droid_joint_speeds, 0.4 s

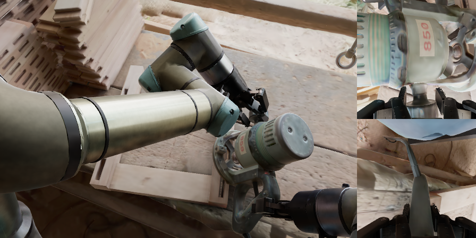R joints 62 -143 154 -95 -59 -29, 231 -121 123, 15 51 -85, -4 86 51, 35. L joints 51 -66 107 -144 -129 -30, 457 -105 137, -25 -59 -76, 13 76 -63, 48. Camera 71 -1 768, 50 14 -85, 14 -99 -8

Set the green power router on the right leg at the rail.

[0.00, 0.00, 0.00, 0.00, 0.00, 0.00, 1.00, -0.01, -0.01, 0.02, -0.02, 0.00, -0.01, 0.18]
